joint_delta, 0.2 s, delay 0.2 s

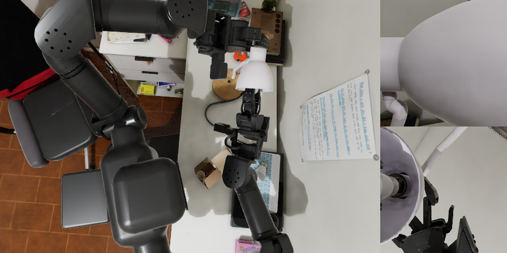R joints -92 -21 105 -112 37 36 -15, 439 218 293, 32 89 32, -67 -2 74, 33. L joints 167 31 165 -121 32 -9 -6, 490 341 335, 86 -17 -48, -38 42 -83, 50. Camera 173 37 916, 5 18 -98, 96 -26 0

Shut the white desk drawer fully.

R501516493519492496499467 L500500501499501502500458
